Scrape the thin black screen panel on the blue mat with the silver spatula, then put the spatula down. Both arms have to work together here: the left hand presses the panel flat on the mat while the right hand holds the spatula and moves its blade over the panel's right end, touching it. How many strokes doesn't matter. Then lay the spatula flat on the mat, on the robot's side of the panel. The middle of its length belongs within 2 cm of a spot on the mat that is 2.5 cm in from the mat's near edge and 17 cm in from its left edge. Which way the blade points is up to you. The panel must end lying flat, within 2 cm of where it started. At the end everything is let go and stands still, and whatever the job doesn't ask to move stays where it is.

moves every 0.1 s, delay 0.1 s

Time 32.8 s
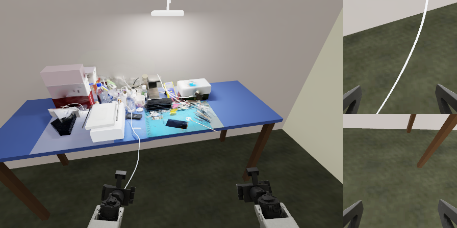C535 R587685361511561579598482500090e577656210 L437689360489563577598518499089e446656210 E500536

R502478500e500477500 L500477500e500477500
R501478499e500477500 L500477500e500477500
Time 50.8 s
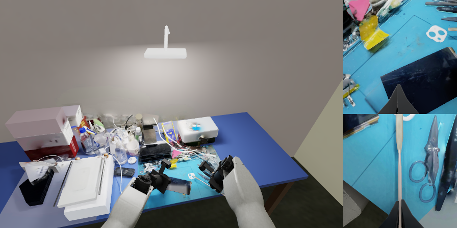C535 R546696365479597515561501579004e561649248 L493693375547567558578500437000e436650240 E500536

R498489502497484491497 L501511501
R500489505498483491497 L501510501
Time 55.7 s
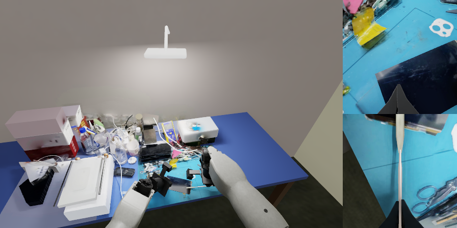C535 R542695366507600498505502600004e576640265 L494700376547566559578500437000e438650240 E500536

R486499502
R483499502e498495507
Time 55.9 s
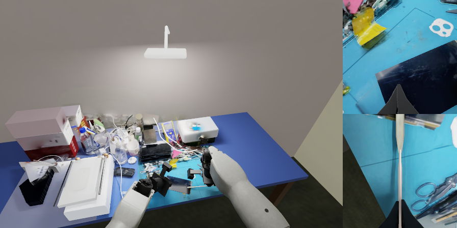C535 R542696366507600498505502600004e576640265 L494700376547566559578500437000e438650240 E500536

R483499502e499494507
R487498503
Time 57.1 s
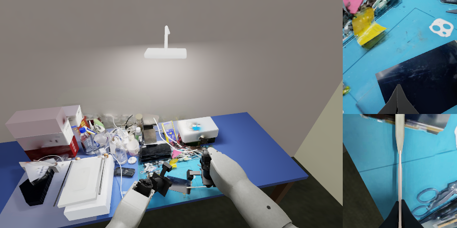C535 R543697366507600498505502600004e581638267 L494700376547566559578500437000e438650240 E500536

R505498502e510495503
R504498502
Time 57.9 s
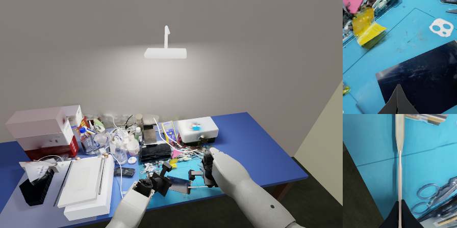C535 R544698366506600498505501600004e584637267 L494700376547566559578500437000e438650240 E500536

R499490500 L500493504
R497481500 L500485509
R484485495500498503497 L497475507
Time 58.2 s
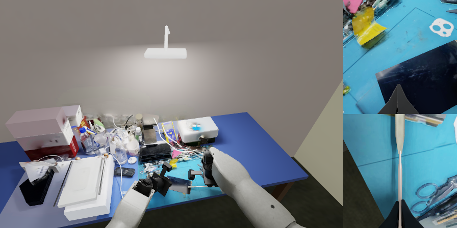C535 R544697366506600499505501600004e584637267 L494700376547566558578500437000e438650240 E500536

R473493492500496505497 L496466505
R468500487499495505497e499499500 L494462505504500499500
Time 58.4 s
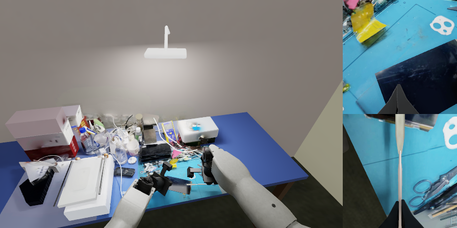C535 R542693366505600500504500600004e584637268 L494699375546569556578499438000e438650241 E500536

R463503485499494506497e499499500 L486461500505500498500
R465500486499495505497 L477462495505498497500
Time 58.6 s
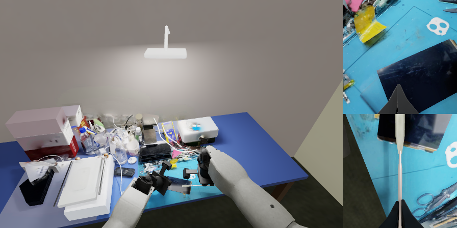C535 R534693363500600499500501600004e584637267 L493695373545570555578499437000e436650239 E500536

R470497491500496505497 L472467490505498498500
R468499491500496505497 L473469488504498498500
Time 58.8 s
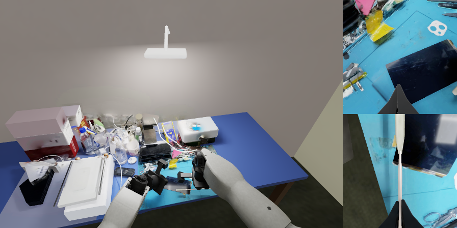C535 R528694361497600499497501600004e582637267 L487690371545569557579499439000e432650236 E500536

R464502488500496505497 L475468487504498498500
R466504486499496505497e493500500 L477466489505498497500
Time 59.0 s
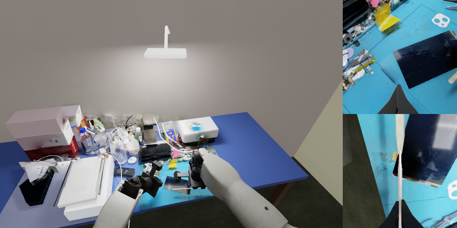C535 R524693361495600500496500600004e581638267 L483689368544569557580499440000e429650232 E500536

R469507486499497503497e494498502 L476466489505498498500
R476506490 L475467488505498498500
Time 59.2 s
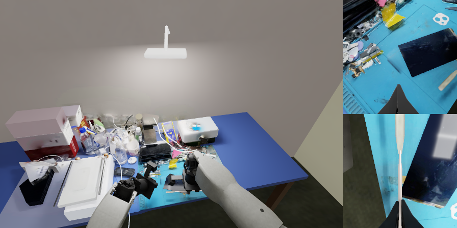C535 R515695357491600498492501600004e578638267 L476684364543569559581499442000e425650227 E500536

R479503497 L477467488505499498500
R483504497 L479469490505499498500
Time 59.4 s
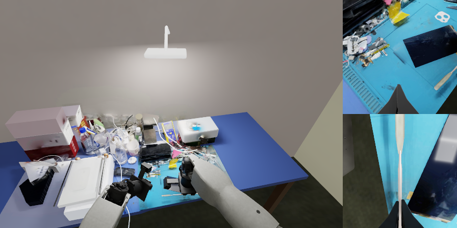C535 R511696356491600499492501600004e577639267 L471681360542568560583499444000e422650222 E500536

R489504496 L484471493505499498500
R494504496 L488473496504500498500
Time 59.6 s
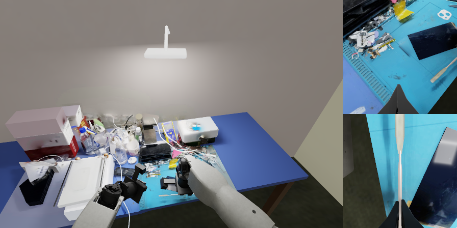C535 R508697356490600499492500600004e575639267 L467679358541568561583500445000e419649219 E500536

R497504497e501496503 L492475497504500498500e486493494
R497503498e502496504 L493475500505500498500
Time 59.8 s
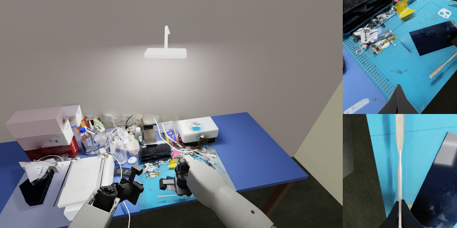C535 R507697355490600499492500600004e574639267 L464677355541568561584499445000e417648216 E500536

R498503498 L492477502505500499500
R500500501 L495478503505500498500
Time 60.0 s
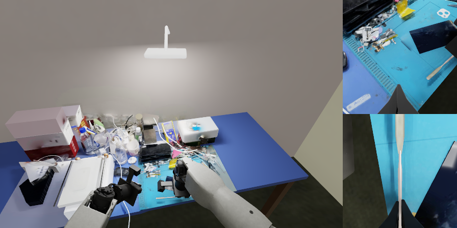C535 R505698354490600499491501600004e574639267 L463676354541568561584499445000e415647215 E500536

R500500501 L498478505505501498500
R500503500 L501479506504501498500
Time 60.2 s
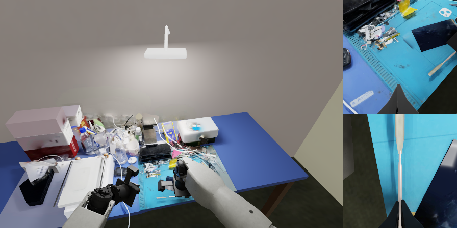C535 R505699354490600499491500600004e574638267 L461676353540568562584499446000e414647214 E500536

R500506499 L501480507504501498500
R500507499 L502480508505501498500
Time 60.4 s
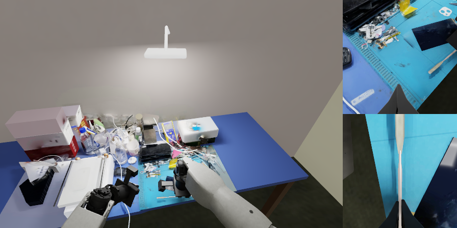C535 R506699355491600499492500600004e574638267 L460676353540568562584499446000e414647214 E500536

R499504498 L502480508505501498500e492495505
R498501498 L502480508505500498500e492495505
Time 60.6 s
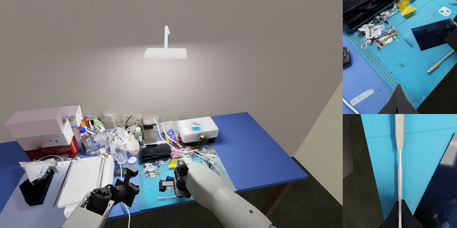C535 R507701355491600499492500600004e574638267 L460675353540568561584499446000e413647214 E500536

R498500498 L500480509505501499500
R498500498e501497503 L503486506503501499500
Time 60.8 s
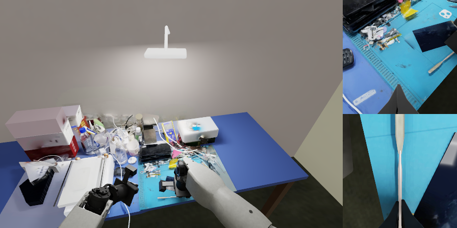C535 R507701355491600499492500600004e574638267 L459674353540567562584499446000e412646214 E500536

R498500498e501497503 L502490504
L502493502
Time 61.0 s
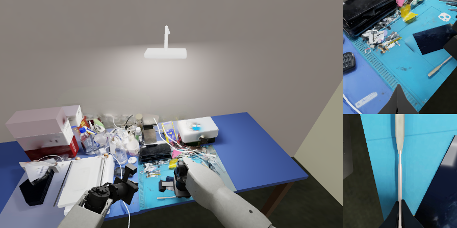C535 R506701355491600499492500600004e574638267 L460672354541566563584500446000e411646214 E500536

L501497501
L500498501
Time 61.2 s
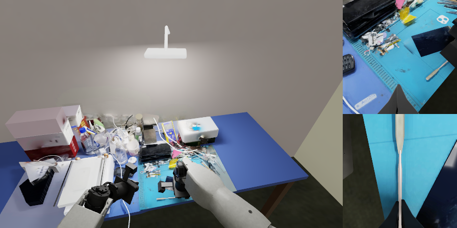C535 R505701354491600499491500600004e574638267 L460671354542565564584499446000e411646215 E500536

hold
hold
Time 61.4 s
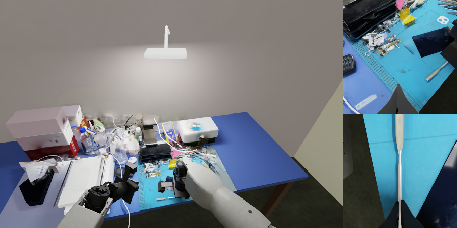C535 R505701354491600499491500600004e574638267 L460671354542565564584499446000e411646215 E500536

hold
hold
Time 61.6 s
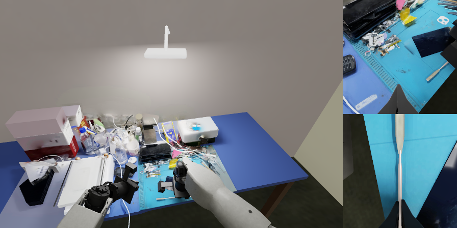C535 R505701354490600499491500600004e574638267 L460671354542565564584500446000e411646215 E500536

R501499501500500500521
R500499500500500500521
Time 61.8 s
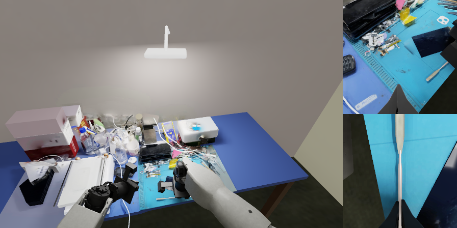C535 R505701354490600499491500600006e574638267 L460671354542565564584500446000e411646215 E500536

R501499500500500499516
hold
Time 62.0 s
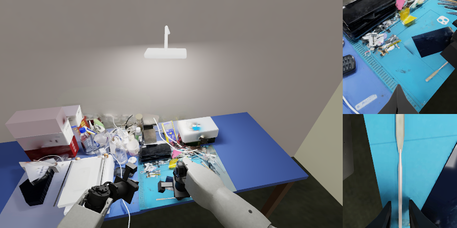C535 R505701354490600499491501600022e574638267 L460671354542565564584500446000e411646215 E500536

R500498501
R500498501
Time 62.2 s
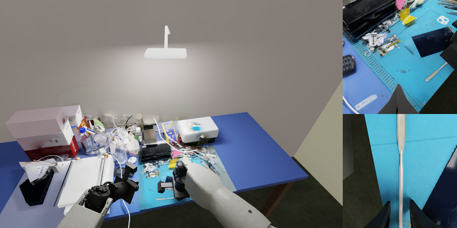C535 R505701354491600499491501600023e574638268 L460671354542565564584500446000e411646215 E500536

hold
R500487500
R500476500
R514468499500500506500
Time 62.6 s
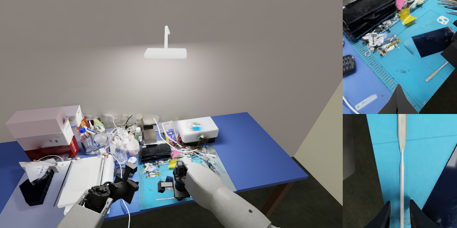C535 R505699353491600498492502600023e575638268 L460671354542565564584500446000e411646215 E500536

R528465497500500512500
R543467494499501515500
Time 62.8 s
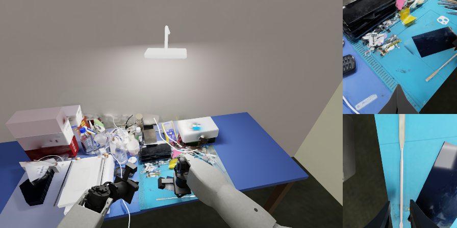C535 R506691354484599499491500600023e579638267 L460671354542565564584500446000e411646215 E500536

R548476487497500514500e553499479
R544477483497499514500e551497478
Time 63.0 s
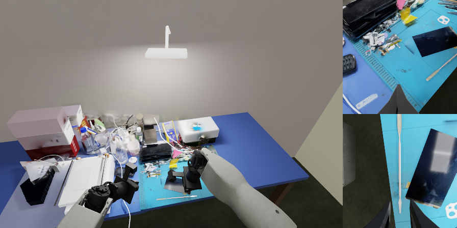C535 R513684355476597500492499600023e586638265 L460671354542565564584500446000e411646215 E500536

R543472487498499514500
R528482495500500508500
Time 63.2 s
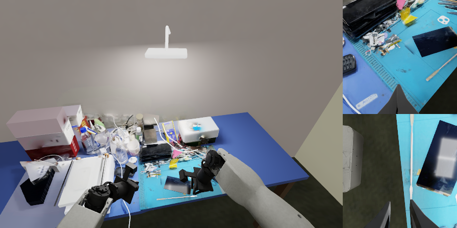C535 R521681350465594495491502600023e596638260 L460671354542565564584500446000e411646215 E500536

R510498495
R495503494
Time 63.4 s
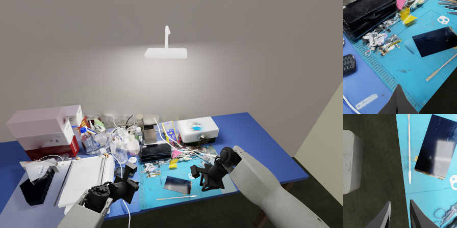C535 R530675351459591497493500600023e603637257 L460671354542565564584500446000e411646215 E500536

R492501495
R495499497
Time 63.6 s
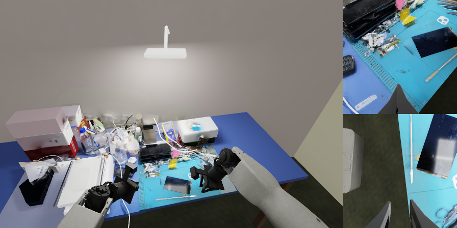C535 R530676350460591497493501600023e603637257 L460671354542565564584500446000e411646215 E500536

R497499498
R498499498
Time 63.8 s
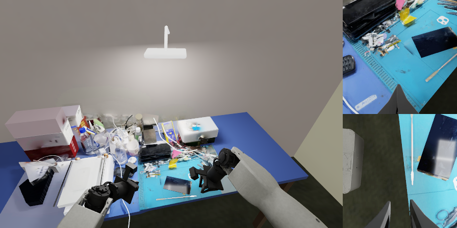C535 R529676350459591496492501600023e603638257 L460671354542565564584500446000e411646215 E500536

R498499499
R499499499
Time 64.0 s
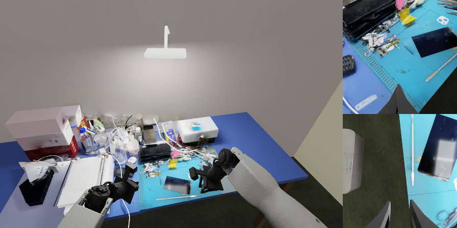C535 R529676349459591496492501600023e602638257 L460671354542565564584500446000e411646215 E500536

hold
hold
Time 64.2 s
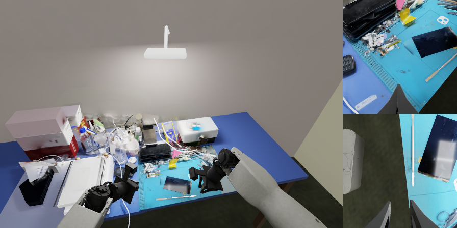C535 R528676349459591496492501600023e602638256 L460671354542565564584500446000e411646215 E500536

hold
hold
